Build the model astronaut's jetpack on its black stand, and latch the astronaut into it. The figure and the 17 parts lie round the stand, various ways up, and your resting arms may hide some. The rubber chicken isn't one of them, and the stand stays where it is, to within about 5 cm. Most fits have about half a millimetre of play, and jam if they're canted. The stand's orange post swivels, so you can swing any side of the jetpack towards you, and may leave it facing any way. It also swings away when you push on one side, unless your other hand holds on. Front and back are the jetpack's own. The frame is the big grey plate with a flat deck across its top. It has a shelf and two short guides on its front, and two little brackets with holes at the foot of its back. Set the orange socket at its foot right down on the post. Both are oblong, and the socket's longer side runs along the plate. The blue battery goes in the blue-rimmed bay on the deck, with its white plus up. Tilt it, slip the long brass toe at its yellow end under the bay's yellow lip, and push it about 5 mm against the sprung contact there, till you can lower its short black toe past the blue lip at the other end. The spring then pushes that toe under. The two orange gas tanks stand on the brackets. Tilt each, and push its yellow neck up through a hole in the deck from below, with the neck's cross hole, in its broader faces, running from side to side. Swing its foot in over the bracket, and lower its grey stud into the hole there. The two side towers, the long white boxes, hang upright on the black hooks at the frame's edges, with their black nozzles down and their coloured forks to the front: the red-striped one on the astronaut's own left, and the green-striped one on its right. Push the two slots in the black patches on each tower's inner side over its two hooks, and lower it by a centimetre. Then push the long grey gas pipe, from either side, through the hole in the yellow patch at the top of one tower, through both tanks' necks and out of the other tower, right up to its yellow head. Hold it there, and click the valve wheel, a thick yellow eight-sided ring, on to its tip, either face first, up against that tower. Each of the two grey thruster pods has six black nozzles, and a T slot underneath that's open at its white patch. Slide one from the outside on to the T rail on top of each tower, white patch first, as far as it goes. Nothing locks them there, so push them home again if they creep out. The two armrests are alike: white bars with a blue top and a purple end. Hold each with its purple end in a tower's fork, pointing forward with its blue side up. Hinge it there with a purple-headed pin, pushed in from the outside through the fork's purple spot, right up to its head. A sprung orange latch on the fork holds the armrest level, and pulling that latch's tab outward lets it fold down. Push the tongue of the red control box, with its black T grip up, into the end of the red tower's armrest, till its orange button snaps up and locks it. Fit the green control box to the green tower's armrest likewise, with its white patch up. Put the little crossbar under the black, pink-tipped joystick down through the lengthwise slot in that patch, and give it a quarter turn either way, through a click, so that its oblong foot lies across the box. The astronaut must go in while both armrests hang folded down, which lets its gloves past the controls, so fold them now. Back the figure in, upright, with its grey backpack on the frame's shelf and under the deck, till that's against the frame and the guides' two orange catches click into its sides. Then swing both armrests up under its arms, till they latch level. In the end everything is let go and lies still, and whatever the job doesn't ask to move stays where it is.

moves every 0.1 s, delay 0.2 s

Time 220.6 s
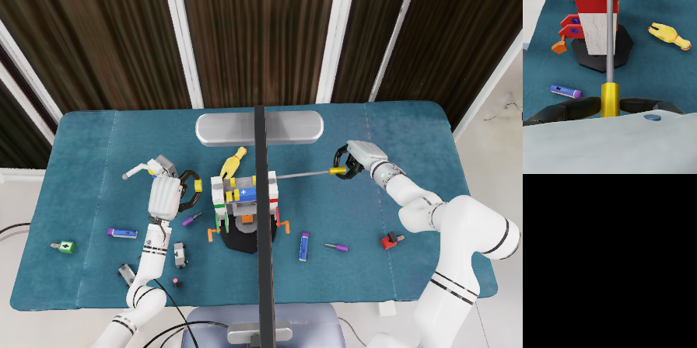C560 R550755394431571492488500599017e589663314 L457754384566550557493430571031e410744266

R494500499500501501490
R492500499
R493500500
R492500500
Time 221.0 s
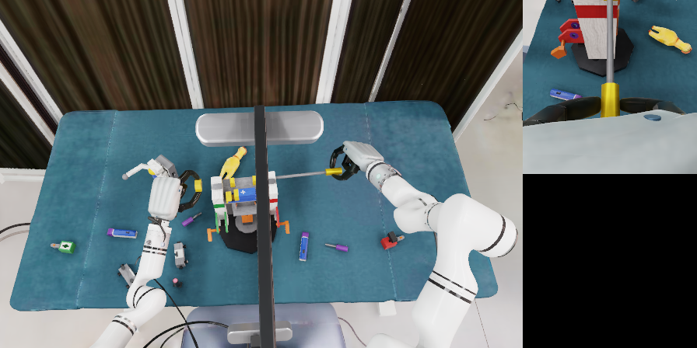C560 R548755393430571492489500599017e587662314 L457754384566550557493430571031e410744266

R494500500
R498500500
hold
hold
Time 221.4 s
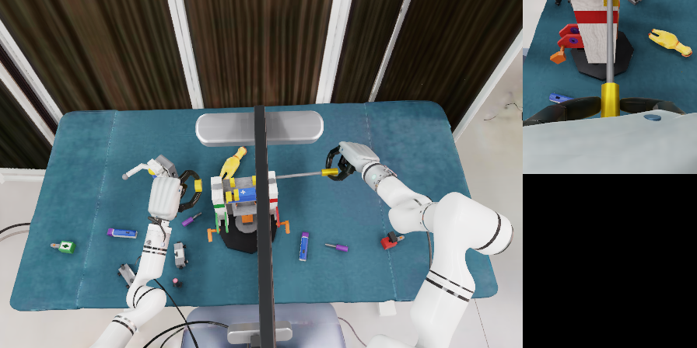C560 R545755393430571492489500599017e585662315 L457754384566550557493430571031e410744266

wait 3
R493500500
R486500499
R480500498
R481500498
R483500499
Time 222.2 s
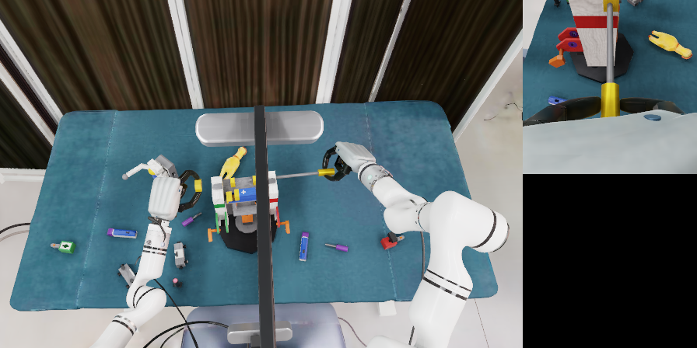C560 R542755393430571492489500599017e583661316 L457754384566550557493430571031e410744266

R485500499
R488500499
R493500499
R494500499
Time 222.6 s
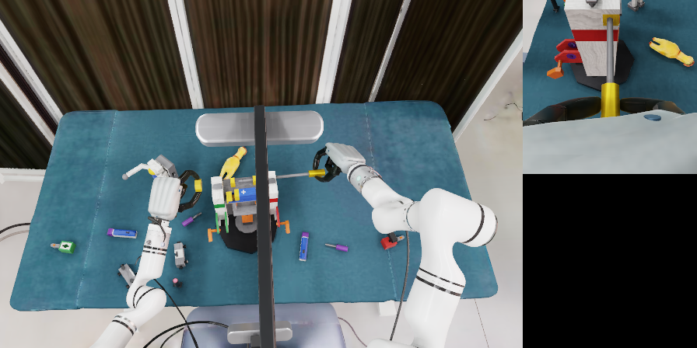C560 R536755392430571492489500599017e579661318 L457754384566550557493430571031e410744266

R493500499
R491500499
R492500499
R493500499
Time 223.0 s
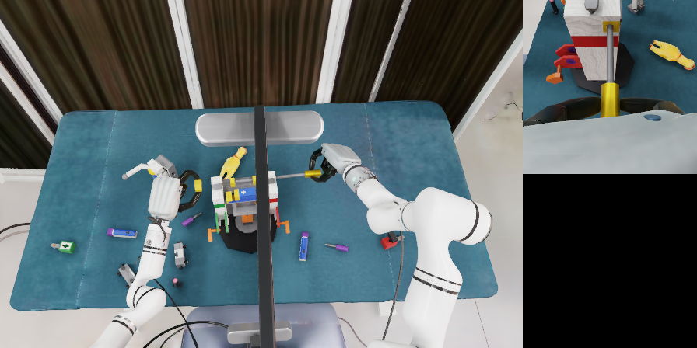C560 R534755392430571492489500599017e577660318 L457754384566550557493430571031e410744266

R495500500
R498500500
hold
hold
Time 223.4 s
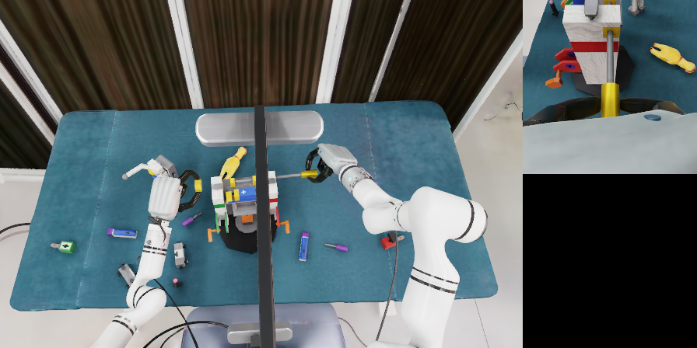C560 R531755391430571492489500599017e576660319 L457754384566550557493430571031e410744266

hold
R493500499
R487500499
R484500499
R487500499
R490500499
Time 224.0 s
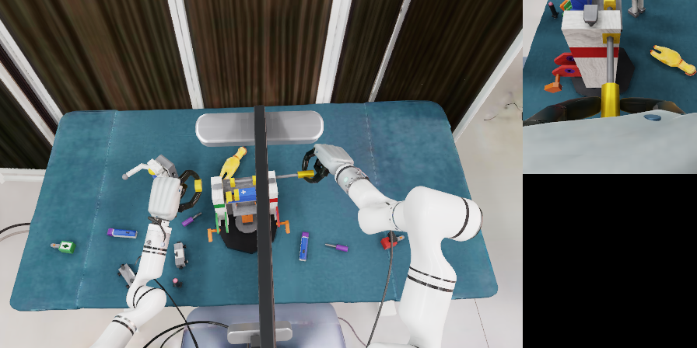C560 R528754391430571492489500599017e574660319 L457754384566550557493430571031e410744266

R494500499
R494500499
R493500499
R491500499
